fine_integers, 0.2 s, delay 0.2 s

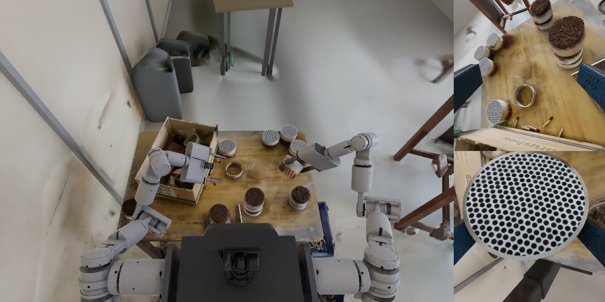R 496 -282 291, 17 55 -82, -15 -81 -57, 88. L 474 59 313, 17 -75 -65, -87 19 -45, 94. Camera -121 28 1362, 55 0 -84, -1 -100 -1
49591,-28169,29120,-25287,2539,-1540,8827,47406,5931,31288,14314,-21790,11323,9351

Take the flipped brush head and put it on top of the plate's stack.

49585,-28169,29114,-25288,2538,-1540,8425,49310,3535,32669,15045,-20131,12956,9400
